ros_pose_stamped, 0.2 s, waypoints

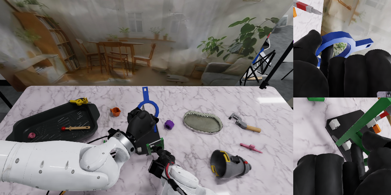R 388 -52 83, 90 43 2, -9 13 99, 12, tips -11 -137 183, 2 -158 189, -24 -135 99, -2 -129 88, 10 -129 84. L 452 4 200, 64 -1 -76, 60 -61 52, 10, tips -7 147 193, 3 156 181, -23 135 90, -9 132 79, 7 126 76. Camera 96 -11 705, 68 0 -73, 0 -100 1
right_pose: {position: {x: 0.3879, y: -0.0522, z: 0.0828}, orientation: {x: 0.325, y: 0.618, z: 0.575, w: 0.426}}
right_gripper: {position: 0.0118}
right_thumb: {thumb_x: -0.0111, thumb_y: -0.1369, thumb_z: 0.1829}
right_index: {index_x: 0.0022, index_y: -0.1584, index_z: 0.1887}
right_middle: {middle_x: -0.0238, middle_y: -0.1348, middle_z: 0.0987}
right_ring: {ring_x: -0.0025, ring_y: -0.1292, ring_z: 0.0883}
right_little: {little_x: 0.0104, little_y: -0.1287, little_z: 0.0842}
left_pose: {position: {x: 0.4520, y: 0.0039, z: 0.1998}, orientation: {x: 0.844, y: 0.412, z: 0.305, w: 0.157}}
left_gripper: {position: 0.0097}
left_thumb: {thumb_x: -0.0066, thumb_y: 0.1475, thumb_z: 0.1928}
left_index: {index_x: 0.0030, index_y: 0.1565, index_z: 0.1806}
left_middle: {middle_x: -0.0226, middle_y: 0.1346, middle_z: 0.0897}
left_ring: {ring_x: -0.0095, ring_y: 0.1321, ring_z: 0.0792}
left_little: {little_x: 0.0068, little_y: 0.1259, little_z: 0.0758}

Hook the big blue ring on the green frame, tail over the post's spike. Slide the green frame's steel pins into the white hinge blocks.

right_pose: {position: {x: 0.4027, y: -0.0485, z: 0.0799}, orientation: {x: 0.370, y: 0.594, z: 0.568, w: 0.433}}
right_gripper: {position: 0.0000}
right_thumb: {thumb_x: -0.0113, thumb_y: -0.1367, thumb_z: 0.1830}
right_index: {index_x: 0.0021, index_y: -0.1586, index_z: 0.1888}
left_pose: {position: {x: 0.4518, y: 0.0041, z: 0.1992}, orientation: {x: 0.844, y: 0.414, z: 0.304, w: 0.156}}
left_gripper: {position: 0.0000}
left_thumb: {thumb_x: -0.0069, thumb_y: 0.1475, thumb_z: 0.1928}
left_index: {index_x: 0.0030, index_y: 0.1566, index_z: 0.1807}
